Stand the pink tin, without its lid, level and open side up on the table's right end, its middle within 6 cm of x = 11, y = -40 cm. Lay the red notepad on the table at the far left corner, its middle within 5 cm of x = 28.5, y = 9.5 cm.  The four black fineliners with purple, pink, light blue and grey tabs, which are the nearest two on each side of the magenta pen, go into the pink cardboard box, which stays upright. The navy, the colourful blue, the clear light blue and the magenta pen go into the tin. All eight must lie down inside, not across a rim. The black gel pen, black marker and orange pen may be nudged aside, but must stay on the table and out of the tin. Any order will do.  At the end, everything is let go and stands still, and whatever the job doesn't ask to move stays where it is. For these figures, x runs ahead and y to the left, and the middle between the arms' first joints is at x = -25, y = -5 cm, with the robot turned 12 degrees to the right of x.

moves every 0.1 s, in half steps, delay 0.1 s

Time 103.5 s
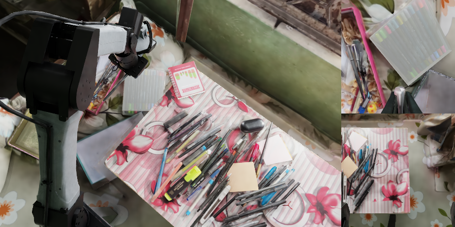C571 R584595219528589536578501437098 L465694359497597524580516443009

L428520586522488501500
L426522583520488502500
L424524579519488501500
L424524579519488501500
L423524578517488502500
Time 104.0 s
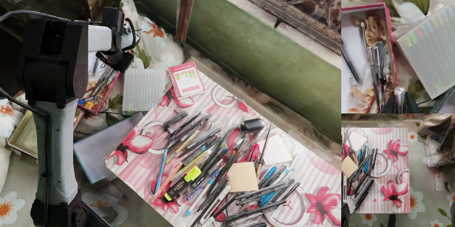C571 R584595219528589536578501437098 L452702369495596528584520450009

L428532575517490502500
L433538572515490503500
L441550562513492502500
L449554555513494502500
L462536546510496501500
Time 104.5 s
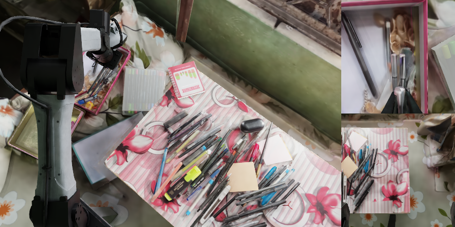C571 R584595219528589536578501437098 L441713377492595531587522456009

L469530539510498501500
L473522541510498501500
L475522540510498501500
L475524536510498501500
L475518529509498499500
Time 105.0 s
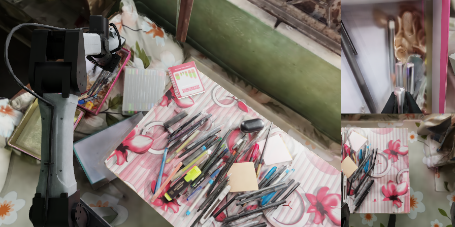C571 R584595219528589536578501437098 L438721380492595531587522456009

L475512529509496499500
L475506533510496501500
L477504536512496500500
L477506532510498501500
L478510529509498499500
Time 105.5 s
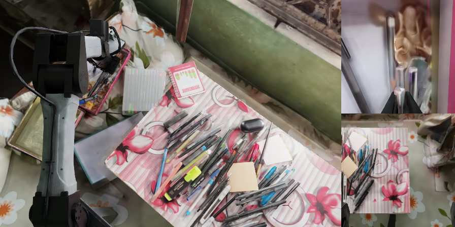C571 R584595219528589536578501437098 L437726380491595530587522456009

L477508528509496499500
L477502528509496499500
L480496526509496499500
L481492527509496499500
L481492527509498499500
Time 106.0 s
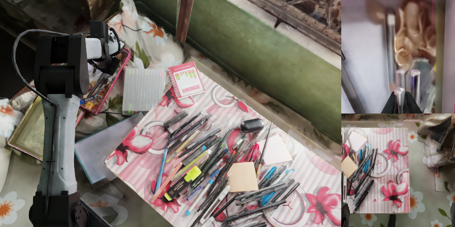C571 R584595219528589536578501437098 L437728380491595530587522455009

L481492527509498499500
L484494521507498500500
L491498512504498500516
L499500505502500499516
L504500502502500499510
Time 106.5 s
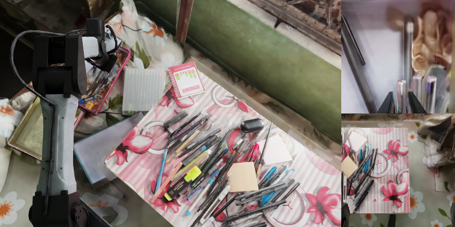C571 R584595219528589536578501437098 L434727383491594533587524458019

hold
hold
hold
hold
hold
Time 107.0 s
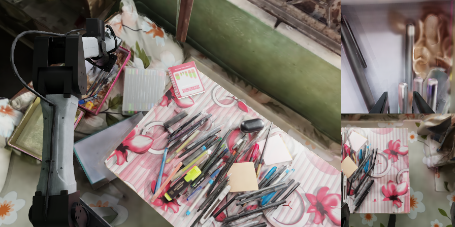C571 R584595219528589536578501437098 L434727384491594534587524458024

hold
hold
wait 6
L503470498
L510444494503500501500
L517406493
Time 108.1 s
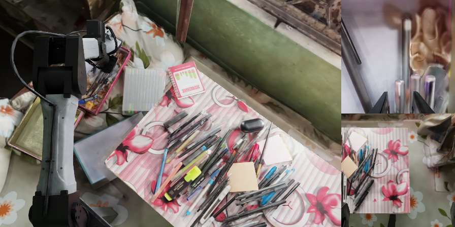C571 R584595219528589536578501437098 L434728382491594532587523457024

L520370502510500501500
L531356514514502501500
L539362512514502501500
L546388499509504499495
L549412481502504499495
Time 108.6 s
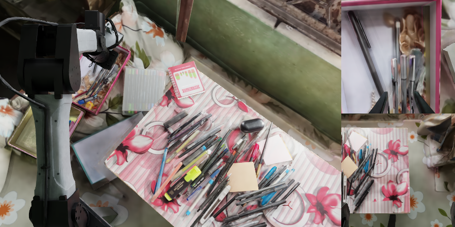C571 R584595219528589536578501437098 L439710378492594534586523456023

L555430468497504499495
L559434463497506499500
L564432463499506498500
L563430465499506498500
L562430468501506497500
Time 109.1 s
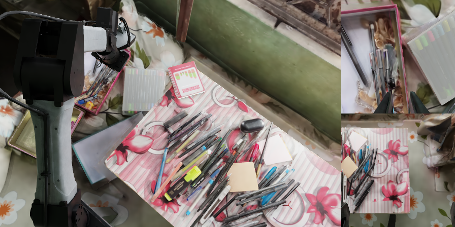C571 R584595219528589536578501437098 L451701370495595531584521449018

L562430468501506497500
L562434464498506497500
L564434463498506497500
L564436463498506497500
L564436458496508498500
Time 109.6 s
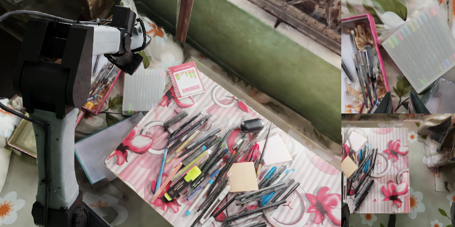C571 R584595219528589536578501437098 L464693362498596529580519443018

L565438457495508496500
L564440455495506496500
L564444451495506496500
L565446448495506496500
L566450447495508496500
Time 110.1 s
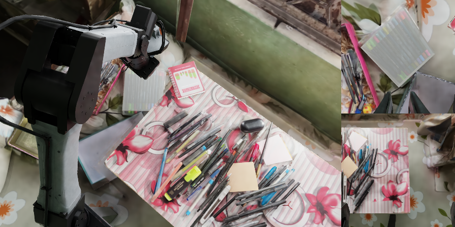C571 R584595219528589536578501437098 L477685354502597526576516437018

L567454449495508496500
L567458449495508496500
L567462449494506497500
L566466447494506497500
L567468449493506495500
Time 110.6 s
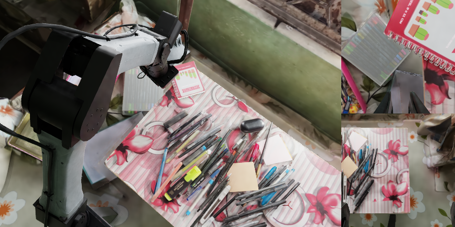C571 R584595219528589536578501437098 L491681344505597522570512430018

L568468451494508494500
L570468454496508493500
L574468457498508492500
L575470458499508494500
L575472458499508494500
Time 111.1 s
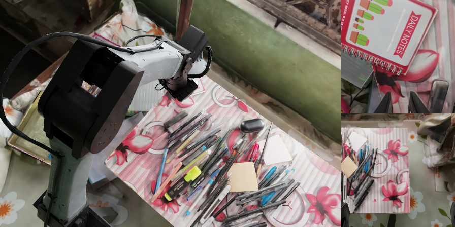C571 R584595219528589536578501437098 L504682332508598516564507424018

L576474460498506492500
L576480460496506493500
L572488460494506494500
L551494472495504496500
L539510475
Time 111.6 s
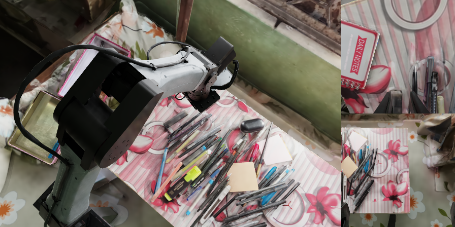C571 R584595219528589536578501437098 L519679324513598514558504419018

L528518477494500501500
L530520480
L532514484
L527506491497500499500
L522506499
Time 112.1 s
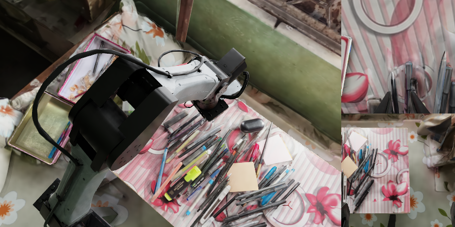C571 R584595219528589536578501437098 L524683319513599510556501417018

L519508501
L515512498
L516514495
L519514496
L517512497
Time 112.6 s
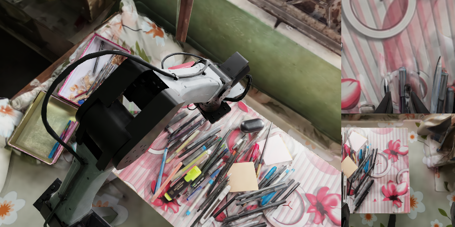C571 R584595219528589536578501437098 L526685318513599510556501417018

L513508499
L511502503
L509500504
L506500503
L505500501
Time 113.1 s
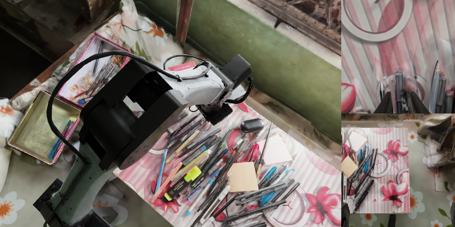C571 R584595219528589536578501437098 L527687318513599510557501418018

hold
hold
hold
hold
hold
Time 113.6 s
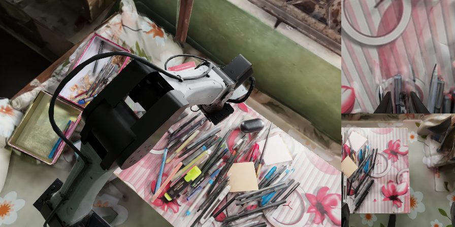C571 R584595219528589536578501437098 L528686318514599510557501418018

hold
L497514502499502503500
L493526504498504504500
L493524504
L493524504498502504500
L499518505
L501518506499504503500
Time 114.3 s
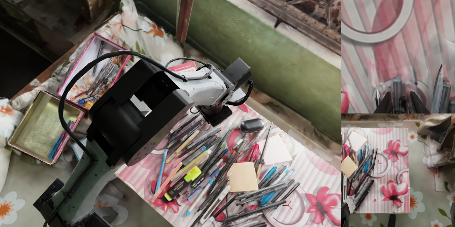C571 R584595219528589536578501437098 L527691317511599508557500418018

L499512505
L499512505
L496512505
L496514505499502503500
L496516505
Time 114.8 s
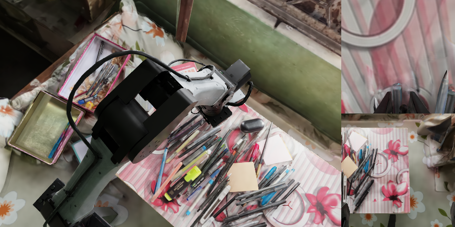C571 R584595219528589536578501437098 L528694317510599507557500418018

L499514505
L496508505
L497504506
L500500507
L500500507
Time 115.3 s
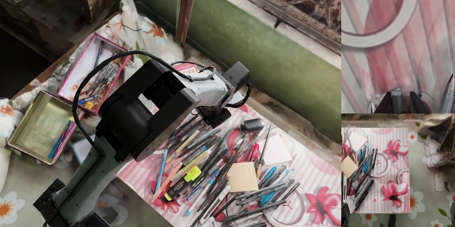C571 R584595219528589536578501437098 L527696317509599506557500418018

L500500507500502500495
L500500507500502500495
L499500505500502500495
L497500499501502502495
L496502498501502502495
L496500498500502500495
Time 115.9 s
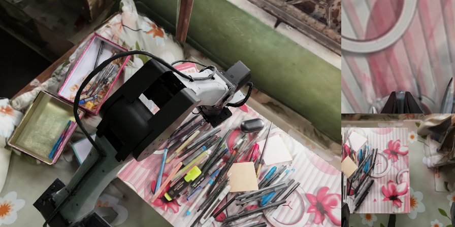C571 R584595219528589536578501437098 L528696318510599506556500417009

L495500499498500501495
L496502498498500501495
L496500498500500500495
L496500498500500500508
L496502498
L496502498
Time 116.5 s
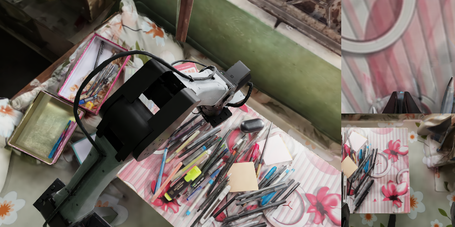C571 R584595219528589536578501437098 L528696318510599506555500416008

L496502498
L496502498
L496500498
L496500498
L496500498
L496500498
L500496504
L503490512
L507474519
L513458527502498496500
L511432526508498490500
L505410520512498488500
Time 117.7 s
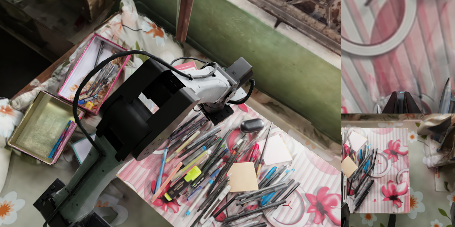C571 R584595219528589536578501437098 L529693319510599507555500416008

L489394525514496487500
L478384538517494485500
L459410552515492489500
L438444557511488496500
L428472556507488500500
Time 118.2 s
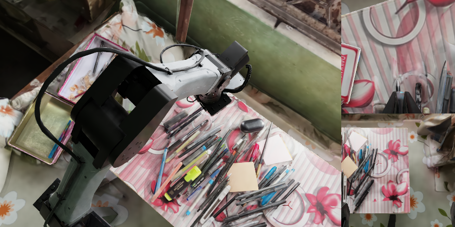C571 R584595219528589536578501437098 L524680324514598512558502418008

L427480554506490503500
L433472556510490501500
L437464558512490500500
L435464559513490502500
L434464562514490501500
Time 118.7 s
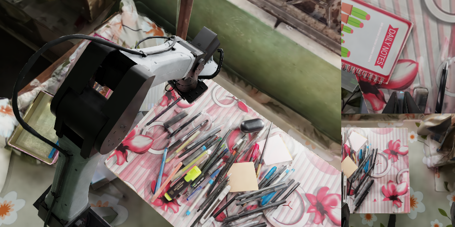C571 R584595219528589536578501437098 L508682332509599513565504424008

L432468563514490501500
L431470561514490501500
L435474563514492501500
L435478563514492501500
L435484563514492501500
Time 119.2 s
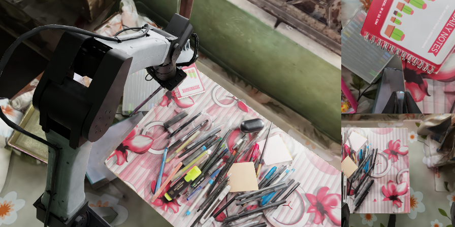C571 R584595219528589536578501437098 L494682342505599516570508429008

L434490562514490501500
L434500562514490501500
L433508560514490501500
L434520557513492502500
L432532554511492503500
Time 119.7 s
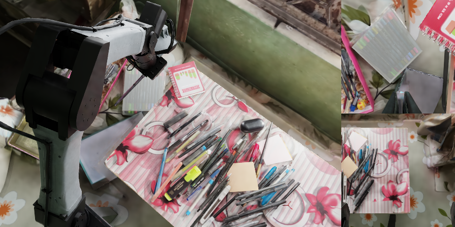C571 R584595219528589536578501437098 L480682352503597523575513436008

L434538553509492504500
L435536555510492501500
L435532559513490502500
L436526565514490501500
L438522571517490502500
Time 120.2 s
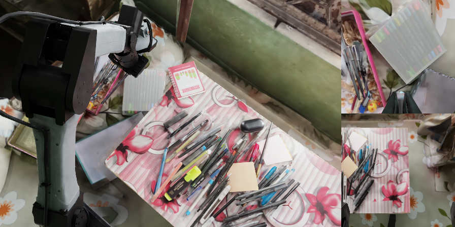C571 R584595219528589536578501437098 L466691358499597524580515441008

L440520575519492501500
L437520574519492501500
L436522572517492502500
L435522571517490502500
L435524571517490502500
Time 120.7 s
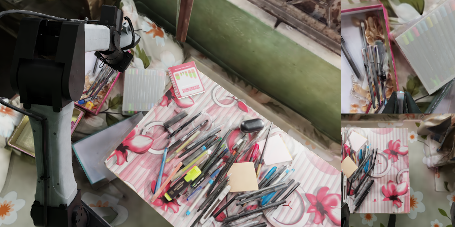C571 R584595219528589536578501437098 L453698367496596529583519448008

L434524569517490502500
L434524569517490502500
L437532567514492501500
L440538563513492502500
L452550556510496501500
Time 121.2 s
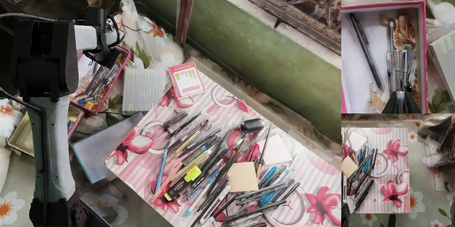C571 R584595219528589536578501437098 L440706376493594533587522455008

L462556546507496500500
L476540535507498500500
L483534531507500500500
L485526530507500500500
L485524534509500499500
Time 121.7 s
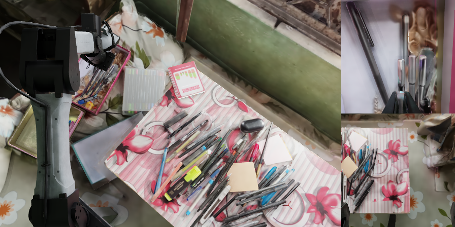C571 R584595219528589536578501437098 L434718380492594532587523456008

L485524530507498500500
L486518524507498500500
L489512525506500499500
L490510522506500499500
L489508525507500500500
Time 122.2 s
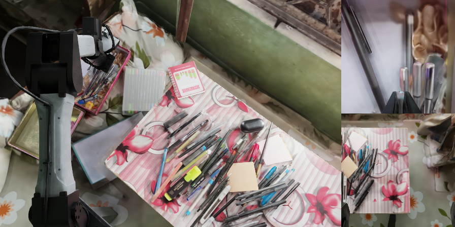C571 R584595219528589536578501437098 L433723382491594533587523456008

L489512520
L491514519
L491510519
L491504519506498499500
L492500518506498499500
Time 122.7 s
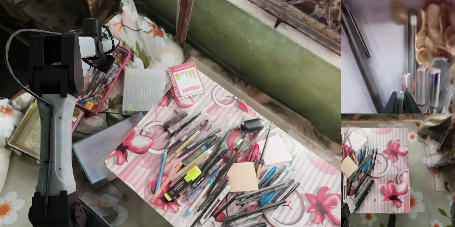C571 R584595219528589536578501437098 L432726382491594533587523456008

L492500518506498499500
L491498517506498499500
L491498517506498499500
L495496515
L496496514503498498517
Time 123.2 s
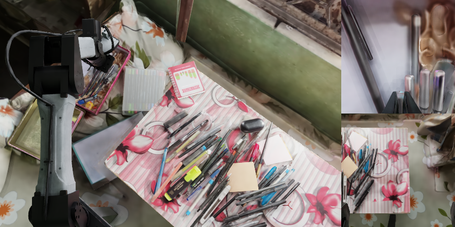C571 R584595219528589536578501437098 L431726383491594534587524457008

L501496509503500498517
L504498502502500499510
L504502495
L503504494
L503504494
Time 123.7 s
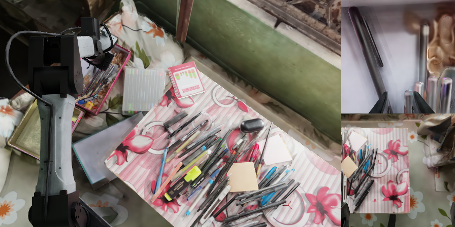C571 R584595219528589536578501437098 L431726385491593536587525458024

L502504492
L502504492
L503502494
hold
L502496503
L502496503
L502496503
L501496502
L501496502
L501496502
hold
L499496503
L499496503
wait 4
L499496503
L499496503
L499496503
L499496503
L499496503
L499496503
L499496503
L499496503
L504470500
L511442496503500501500
L516408488
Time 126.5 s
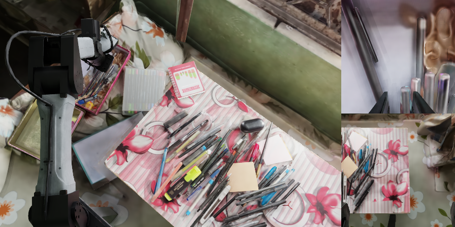C571 R584595219528589536578501437098 L431726383491594534587524457024

L518378492507500500500
L525378492509500499500
L531394482506498499500
L534424459501498497495
L535446440496496498495
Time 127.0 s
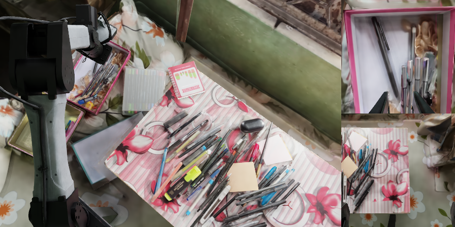C571 R584595219528589536578501437098 L435706380492592537588524458023

L537460429494496497500
L539460433495494496500
L540456437498494497500
L538454438498494497500
L538456438498492497500
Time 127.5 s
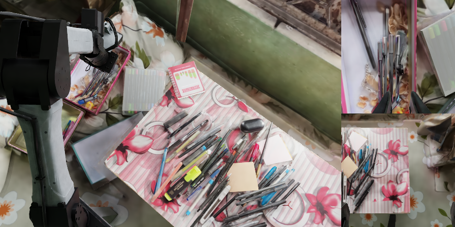C571 R584595219528589536578501437098 L442698366494595532589519459020

L537458437497492495500
L537462432495492496500
L536464428494492497500
L535464426494492497500
L537464425493494495500
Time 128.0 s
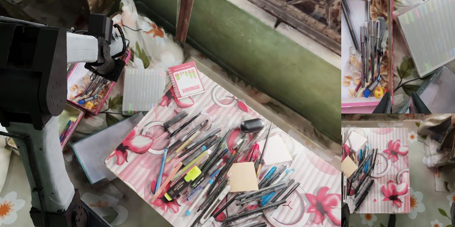C571 R584595219528589536578501437098 L450690353496596529591515461020

L536466423493492495500
L535468421491492496500
L536472419491492496500
L536474419491492496500
L535476417490492494500
